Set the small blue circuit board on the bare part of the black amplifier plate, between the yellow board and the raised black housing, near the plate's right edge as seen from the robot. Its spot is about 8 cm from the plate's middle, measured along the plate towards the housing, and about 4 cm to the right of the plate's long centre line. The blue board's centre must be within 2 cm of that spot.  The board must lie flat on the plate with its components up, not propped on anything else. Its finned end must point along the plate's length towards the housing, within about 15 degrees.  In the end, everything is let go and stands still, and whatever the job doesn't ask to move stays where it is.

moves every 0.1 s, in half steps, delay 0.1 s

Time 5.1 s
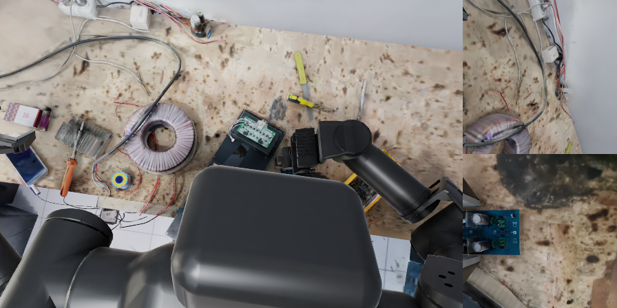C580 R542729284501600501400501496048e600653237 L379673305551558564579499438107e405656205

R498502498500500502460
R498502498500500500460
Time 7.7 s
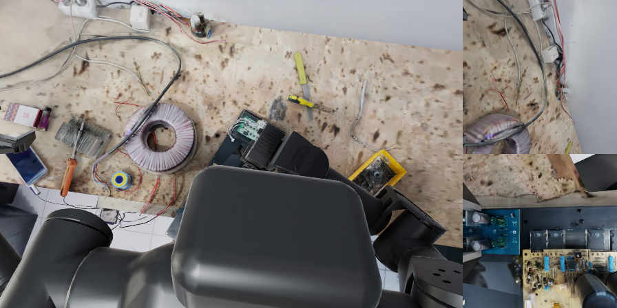C580 R516718282500600500415500552043e585663233 L379673305551558564579499438107e405656205

R500498504
hold
hold
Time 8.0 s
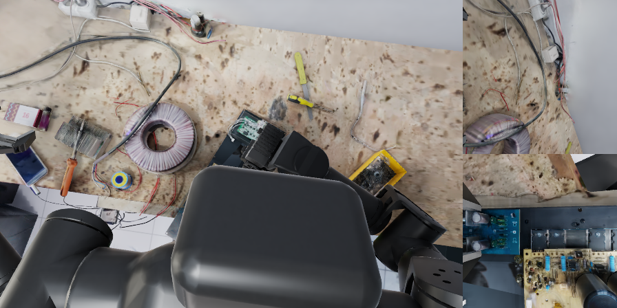C580 R516718283501600500415500552043e585663234 L379673305551558564579499438107e405656205

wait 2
R502508506500498500490
R505518512
R505526510
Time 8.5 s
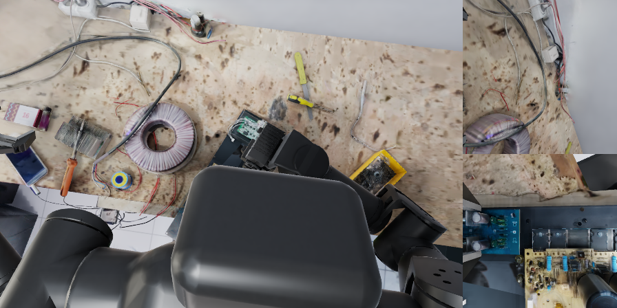C580 R516719283500600500414500552043e585663234 L379673305551558564579499438107e405656205

R502528504e507492514
R500520500e509490515
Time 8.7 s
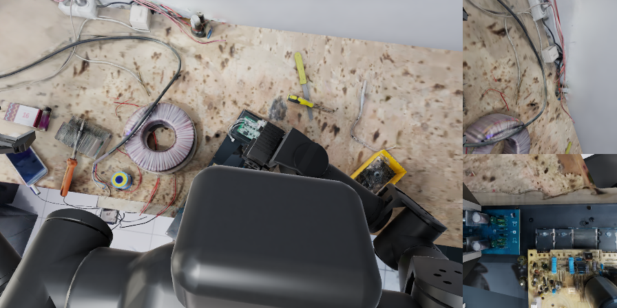C580 R516722284500600500414500552043e585662235 L379673305551558564579499438107e405656205

R504512502
R502506502
